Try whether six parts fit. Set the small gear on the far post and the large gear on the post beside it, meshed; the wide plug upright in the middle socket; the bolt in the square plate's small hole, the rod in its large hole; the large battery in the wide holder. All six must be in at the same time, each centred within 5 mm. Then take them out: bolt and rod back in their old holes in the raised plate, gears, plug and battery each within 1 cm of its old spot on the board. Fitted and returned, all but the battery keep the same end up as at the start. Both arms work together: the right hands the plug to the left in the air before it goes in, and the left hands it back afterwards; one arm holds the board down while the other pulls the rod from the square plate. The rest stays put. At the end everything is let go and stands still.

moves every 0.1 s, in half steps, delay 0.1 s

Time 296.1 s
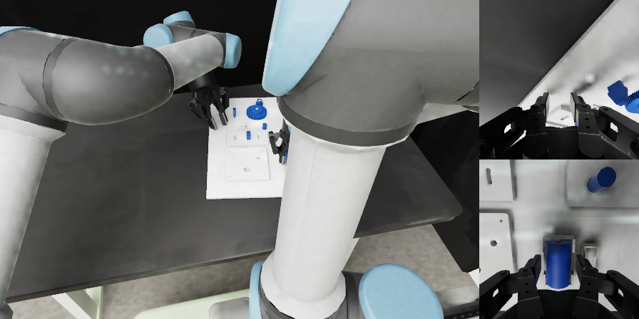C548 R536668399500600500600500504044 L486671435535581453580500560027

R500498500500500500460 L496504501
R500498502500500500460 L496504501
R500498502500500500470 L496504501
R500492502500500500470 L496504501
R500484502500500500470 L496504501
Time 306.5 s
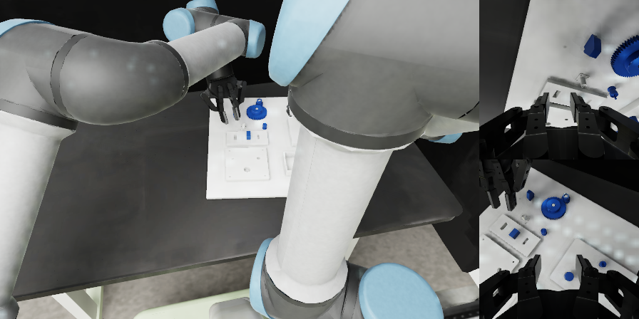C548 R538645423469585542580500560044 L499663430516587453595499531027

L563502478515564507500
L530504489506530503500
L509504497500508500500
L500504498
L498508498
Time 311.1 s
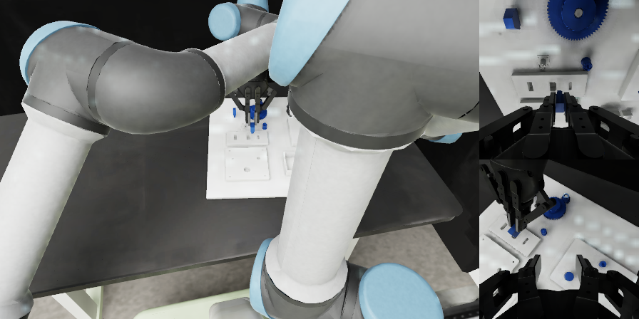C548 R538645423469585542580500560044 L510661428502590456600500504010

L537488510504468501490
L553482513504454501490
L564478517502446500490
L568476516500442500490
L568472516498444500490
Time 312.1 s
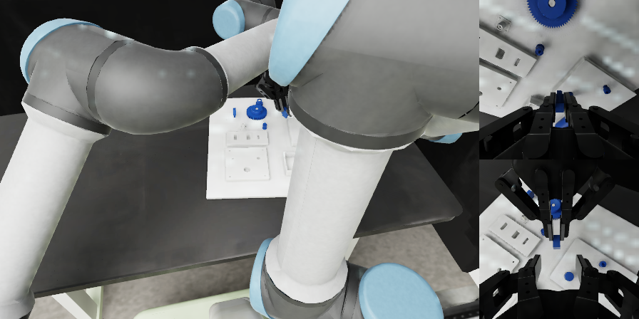C548 R538645423469585542580500560044 L530652433527590465579500561010

L500504498
hold
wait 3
R492516509
R479548527
R472562534
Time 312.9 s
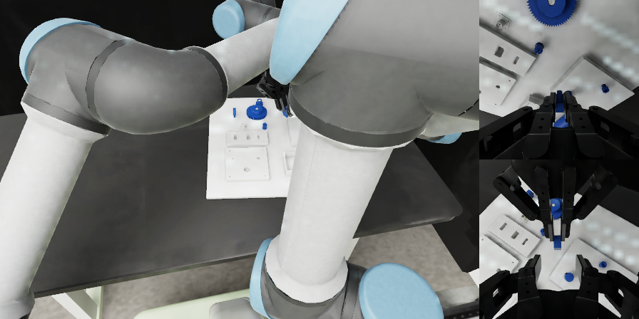C548 R537648425469585542580500559044 L530652433527590465579500561010

R480540523
R492510509
R498496502
R498496502
R498496502
hold
R498498502500498498460
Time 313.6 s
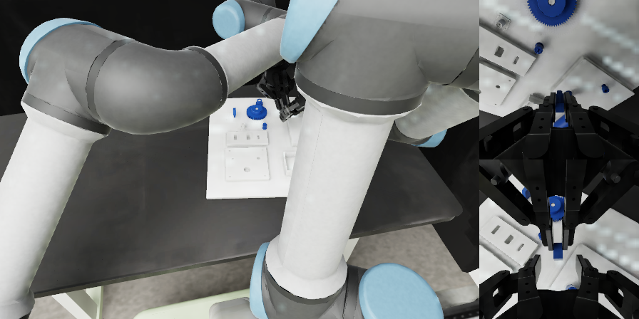C548 R535653428469585542580500560043 L530652433527590465579500561010

R500498502500498498460
R500498500500500500460
R500498500500500500475
R500500500500500500490
R500500500500500500489
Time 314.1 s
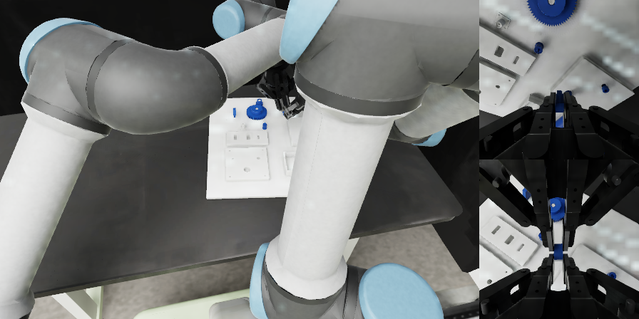C548 R535653428469585542580500560011 L530652433527590465579500561010

R500500500500500500489
hold
hold
hold
hold
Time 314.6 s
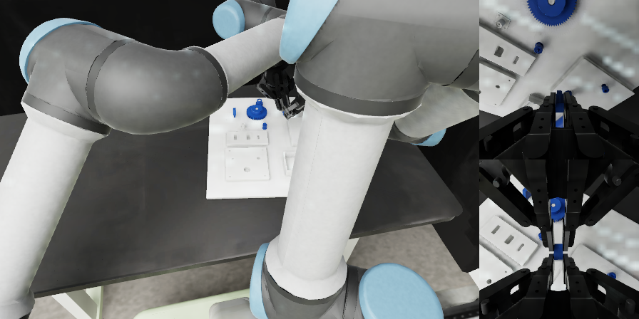C548 R535653428469585542580500560011 L530652433527590465579500561010

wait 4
L500502500500500502520
L500500500500500502520
L500500502500500500520
L500500502500500500510
L494478509
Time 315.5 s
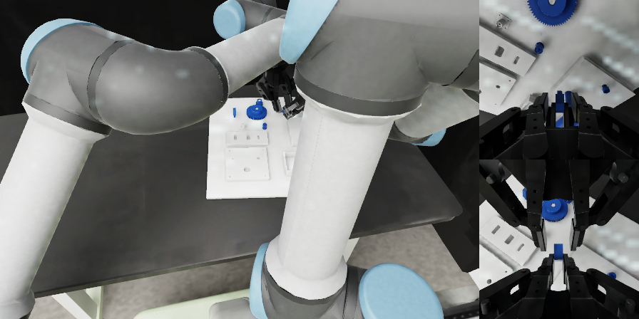C548 R535653428469585542580500560011 L531652433527590465579500561030

L487458516
L482442523
L482444523
L487464516
L492482509
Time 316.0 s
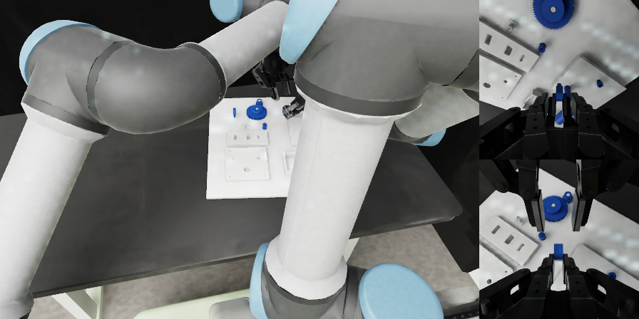C548 R535653428469585542580500560011 L528642437526590465579501561030

L495498503
L495496503
L497498504
L497496504
L497498504
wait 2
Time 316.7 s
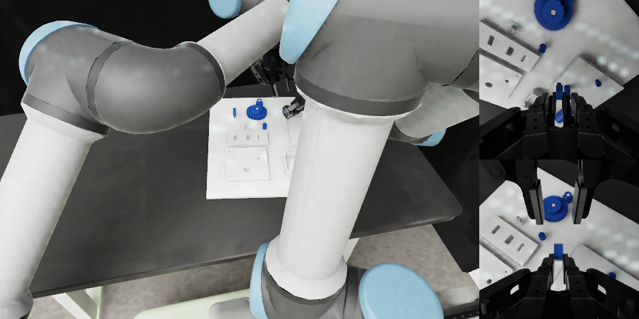C548 R535653428469585542580500560011 L527642437527590465579501561030

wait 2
L494492499502502498500
L479476494504506499500
L454452486509512497500
L427424477513518496500
L400404465517524495500
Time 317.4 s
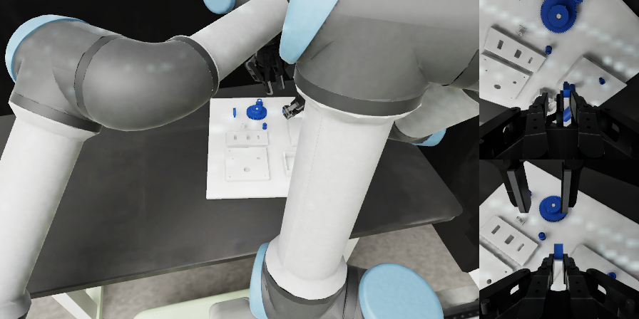C548 R535653428469585542580500560011 L520636435526591467583497556030

L379388451521530495500
L359380433525536496500
L344378417527540496500
L333384397527542496500
L326394377527544498500
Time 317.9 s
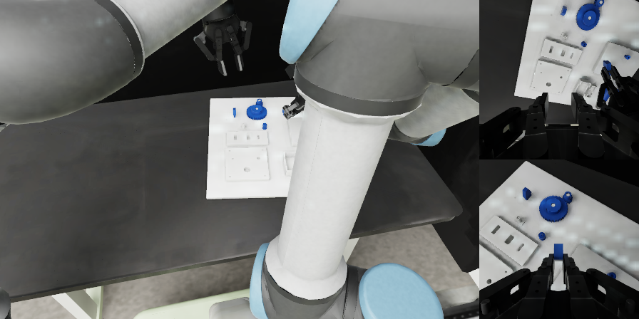C548 R535653428469585542580500560011 L488612420520595477595487529030

L323408360526546502500
L325424348524548504500
L331444339523548506500
L340464333521548506500
L352482333519546507500
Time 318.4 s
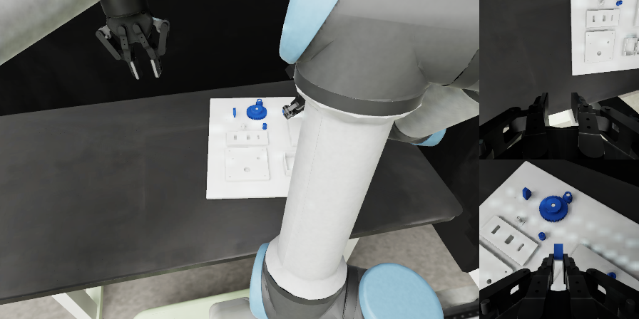C548 R535653428469585542580500560011 L449596386511599489599488490030

L367500337517544509500
L384514348515540509500
L400524363513536508500
L416528384509530508500
L435528406507524507500
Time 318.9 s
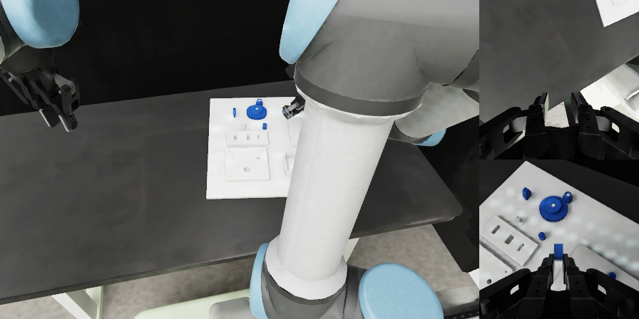C548 R535653428469585542580500560011 L423599353502600497591497459030

L455524429505518507500
L473516457503512505500
L489508480
L497502493
hold
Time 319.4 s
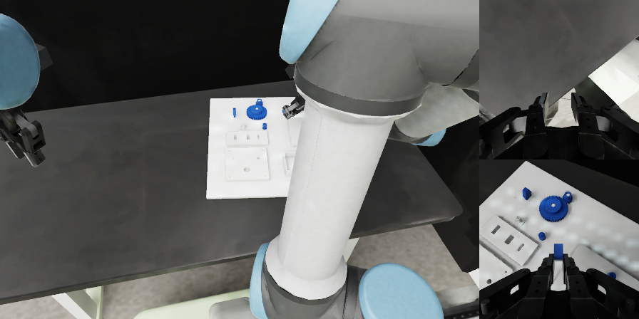C548 R535653428469585542580500560011 L417603343499600500587501451030

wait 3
R516506515500508500490
R558524551498528500490
R612546592498552500490
R648564610500568500490
R645566600502568502490
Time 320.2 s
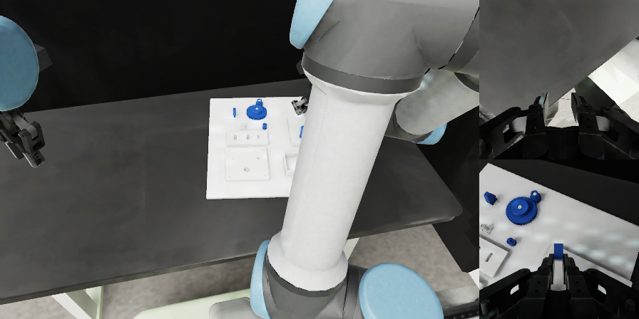C548 R551660441481585548593499537011 L417603343499600500587501451030

R606552567502550502490
R553526531502524502490
R515508509
R502502500
R502504498
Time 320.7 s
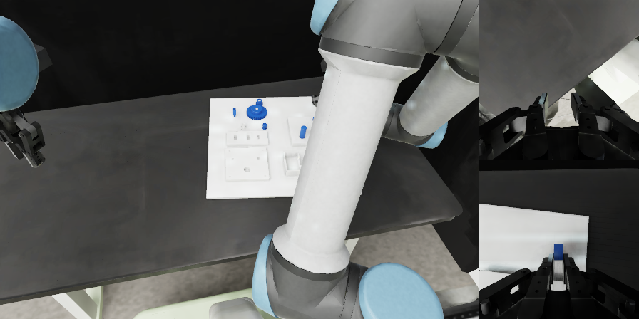C548 R564666450491585553599500516011 L417603343499600500587501451030

R502504498
R502504498
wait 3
R500504500
R500506500
R500506500
hold
R500504500
R500504500
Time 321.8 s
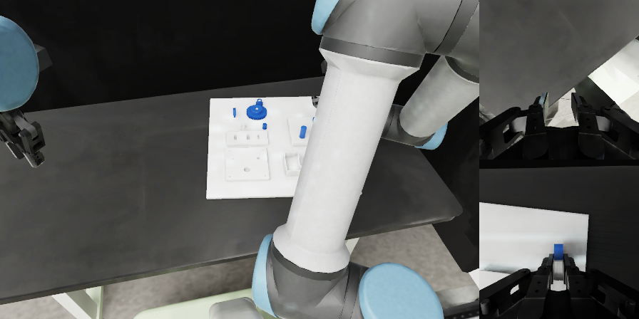C548 R564667450491585553599500516011 L417603343499600500587501451030

R500506500
R500506500
R500504500
R500504500
R500504500
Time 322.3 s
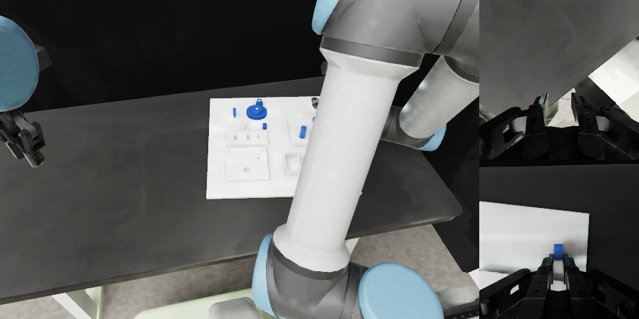C548 R564668450491585553599500516011 L417603343499600500587501451030

R500506500
R500506500
R500504500
R500504500
hold
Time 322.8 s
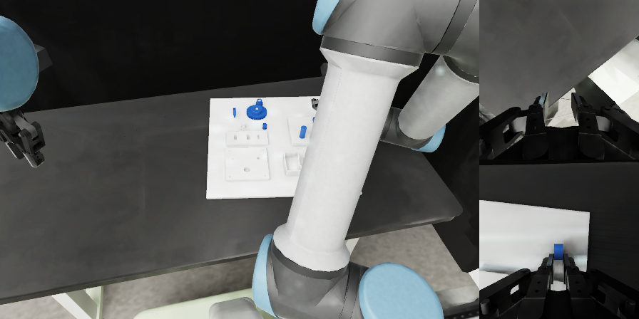C548 R564669450491585553599500516011 L417603343499600500587501451030

hold
hold
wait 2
R500500500500500500535
R500500500500500500535
R500500500500500500535
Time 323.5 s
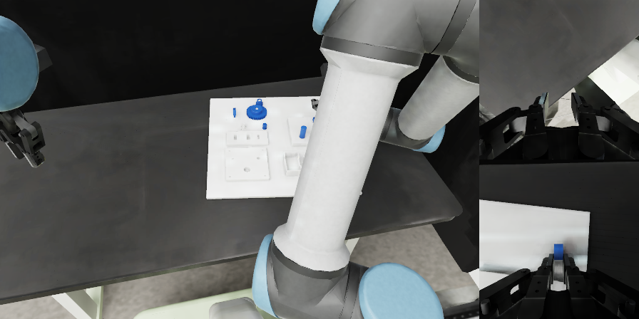C548 R564669450491585553599500516024 L417603343499600500587501451030

R500500500500500500522
R500478500500500500509
R500458500
R492440501
R483438503
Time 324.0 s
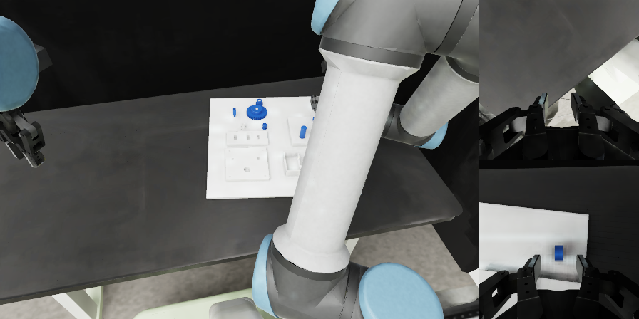C548 R563663449491585552599501516046 L417603343499600500587501451030

R477436504
R475436506
R483456505
R491476505
R497492504
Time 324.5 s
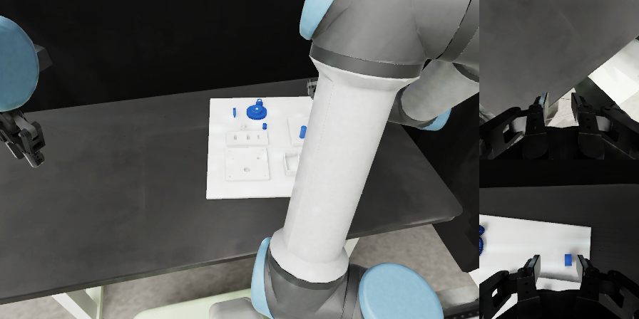C548 R560654450491585552599501516046 L417603343499600500587501451030

R497492504
R500494502
hold
hold
hold
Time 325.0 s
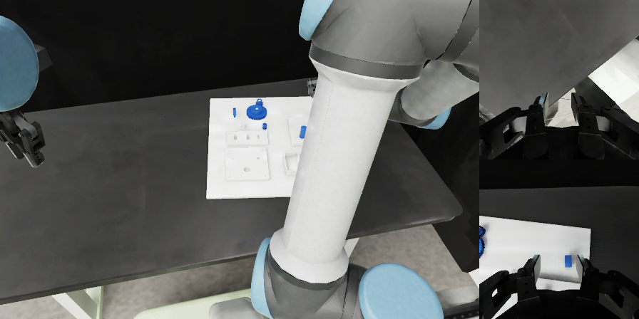C548 R560653450491585553599500516046 L417603343499600500587501451030

hold
R493504503496500499500
R476512510489502502500
R448524520479504505500
R421536523470506507500
R399542523461508505500
R384542517457508503500
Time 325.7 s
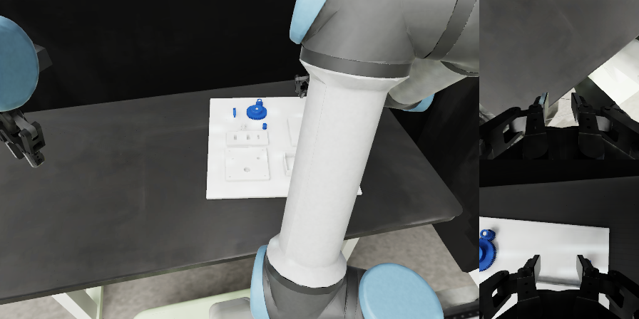C548 R548658454490592538599506512046 L417603343499600500587501451030

R375538509456508497500
R375534497457508493500
R380528488459508489500
R396522482466506488500
R418516482475504490500
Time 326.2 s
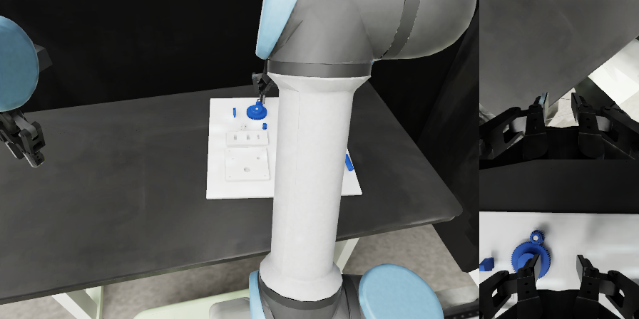C548 R519664453498600505600502504046 L417603343499600500587501451030

R447512487485502491500
R477508492492500497500
R494506497
R500506498
R500506500
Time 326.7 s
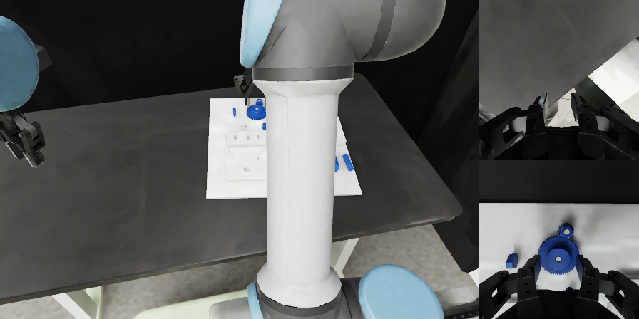C548 R514665452500600500600500504046 L417603343499600500587501451030

R500506500
R500506498
R500504498
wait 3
R500508500
R500522500
R500528498
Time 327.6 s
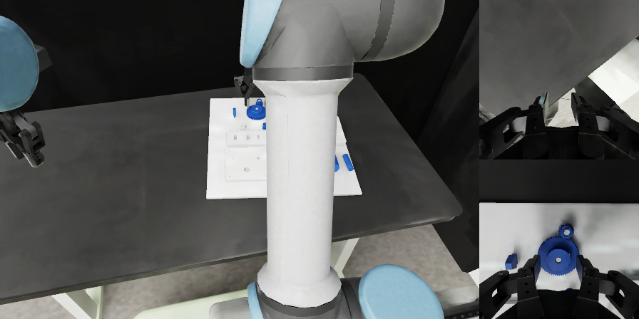C548 R514666452500600500600500504046 L417603343499600500587501451030

R500520498
R500506498
hold
hold
hold
R500500498500500500460
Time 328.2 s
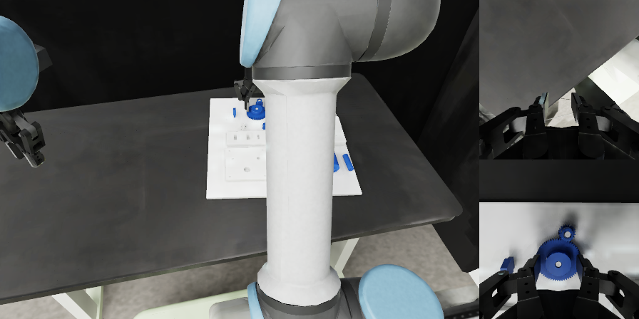C548 R514669452500600500600500504046 L417603343499600500587501451030

R500500498500500500460
R500500500500500500460
R500498500500500500469
R500492500500500500469
R500486500500500500469
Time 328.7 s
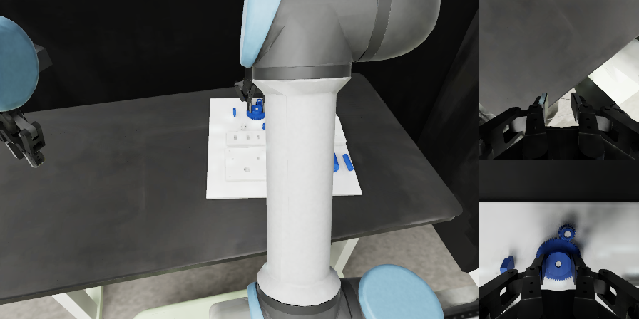C548 R514668451500600500600500504031 L417603343499600500587501451030

R500480502
R500478502
R500476502
R500476502
R509464506
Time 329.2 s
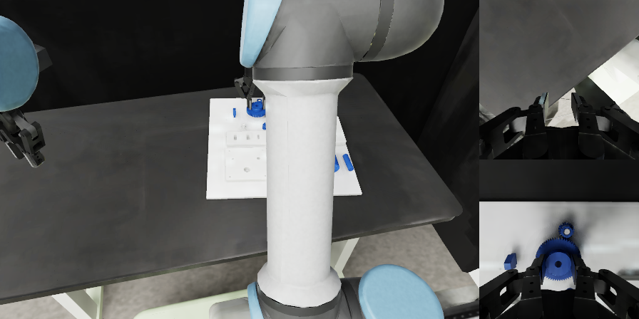C548 R514665451500600499600500504031 L417603343499600500587501451030

R521452510
R519462509
R509480506
R502494502
R500494502
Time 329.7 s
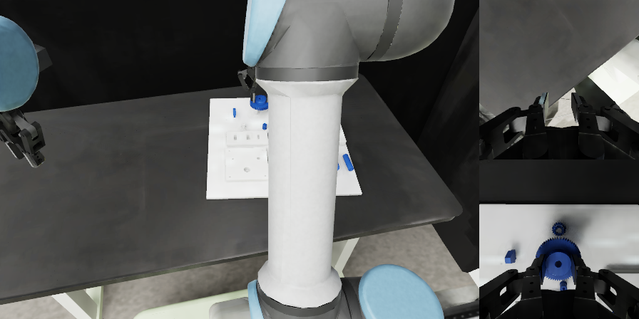C548 R516660452500600499600500504031 L417603343499600500587501451030

R500494502
R500496502
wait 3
R541508519
R633532553
R718554576
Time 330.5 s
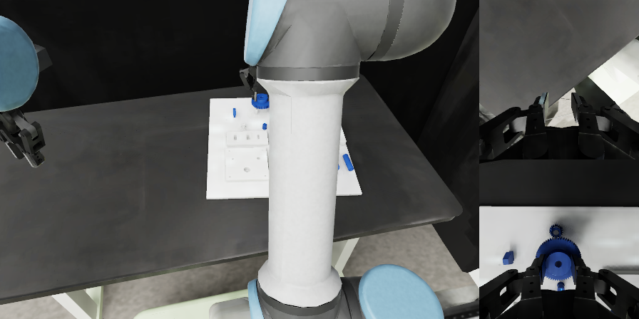C548 R524661456500600500600500504031 L417603343499600500587501451030

R708554564
R615532530
R533512508
R500506500
R500506500
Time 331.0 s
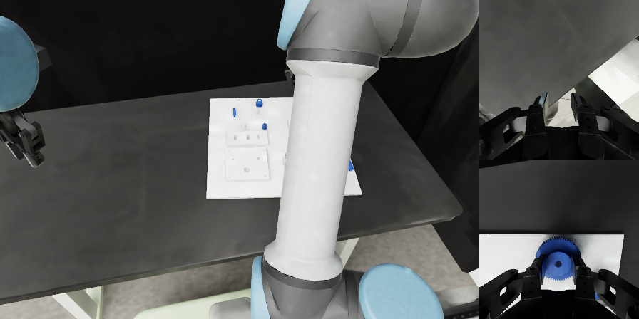C548 R550667464500600500600500504031 L417603343499600500587501451030

R500506498
R500506498
R500504498
R500504500
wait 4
R500502500
R500504500
R500506500
R500506498
R500504498
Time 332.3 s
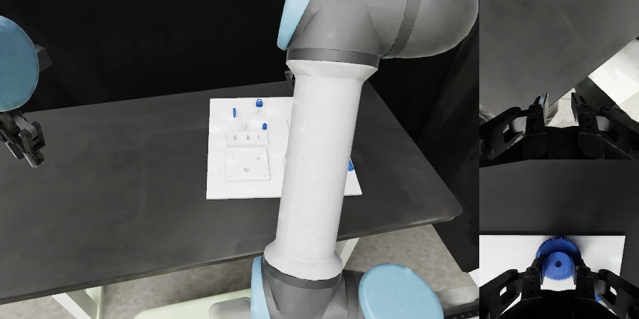C548 R550668464500600500600500504031 L417603343499600500587501451030

R500504498
hold
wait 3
R500502500500500500515
R500500500500500500515
R500500500500500500515
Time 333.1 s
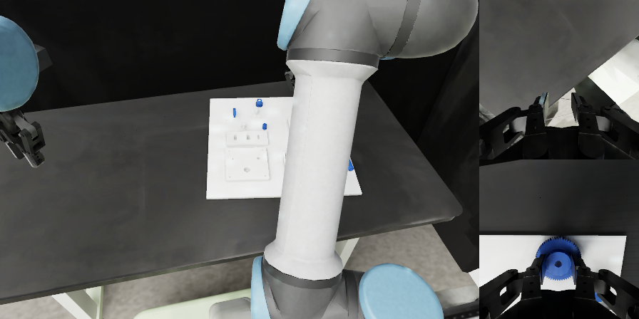C548 R550668464500600500600500504038 L417603343499600500587501451030

R500500500500500500507
R500492500
R500484500
R494472499
R486464502
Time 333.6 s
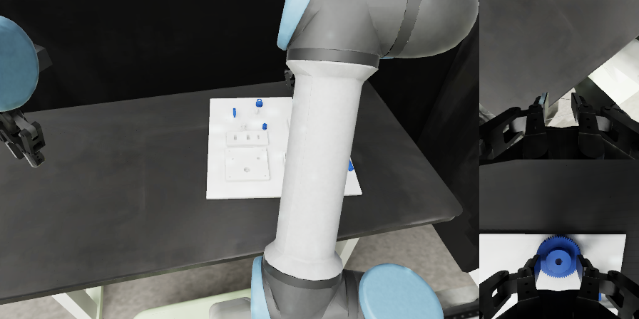C548 R550667463500600499600500504046 L417603343499600500587501451030

R487470502
R493482503
R497490504
R497490504
R497492504
R497492504
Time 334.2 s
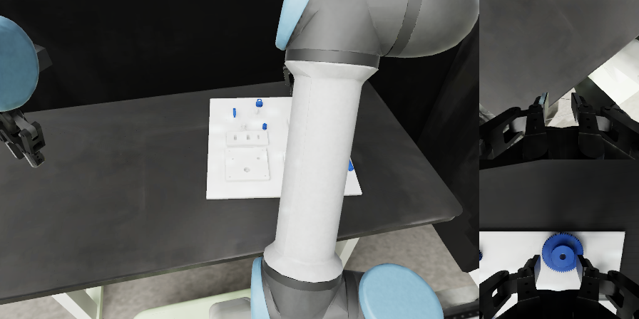C548 R549664463500600499600500504046 L417603343499600500587501451030

R498494502
R500494502
hold
hold
hold
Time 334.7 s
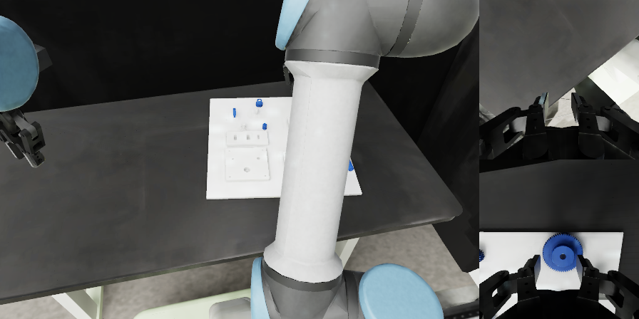C548 R548663464500600500600500504046 L417603343499600500587501451030

hold
R431502500
R307508491
R256512481
R339512481
R451508492
R500506500
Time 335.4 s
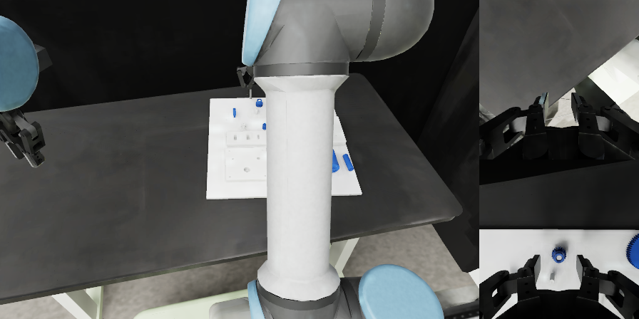C548 R516664461500600500600500504046 L417603343499600500587501451030

R502506500
R502506498
R502506498
R502504500
R502504500
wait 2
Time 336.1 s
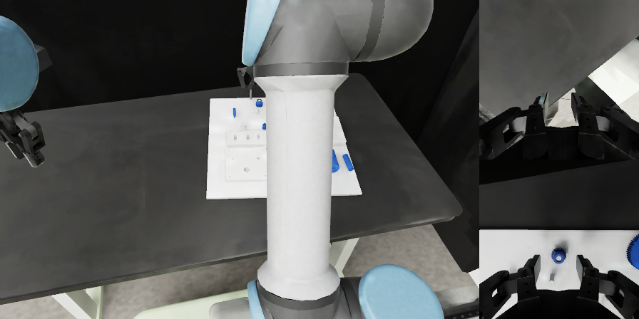C548 R516665461500600500600500504046 L417603343499600500587501451030

hold
R500508500
R500522498
R500528498
R500520498
R500508500
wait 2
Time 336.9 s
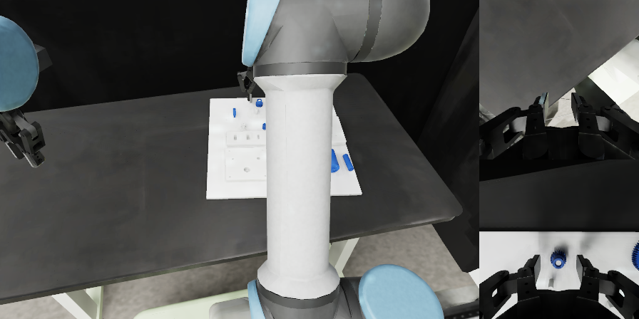C548 R516668461500600500600500504046 L417603343499600500587501451030

hold
hold
R500500500500500500460
R500500500500500500460
R500500500500500500460
R500498500500500500473
